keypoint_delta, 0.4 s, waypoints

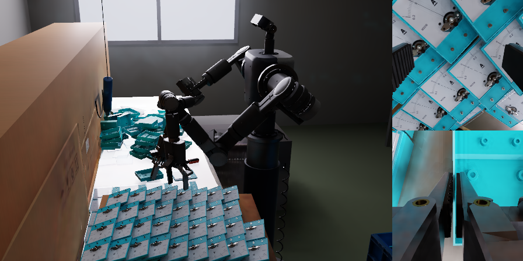R -200 835 1668, -34 93 -17, -43 0 90, 3. L -69 726 1360, 6 100 0, -74 5 67, 75. Camera 875, 0 34 94, 100 0 0

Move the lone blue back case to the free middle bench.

R501514501498500502502500494 L500500500500500500500500500
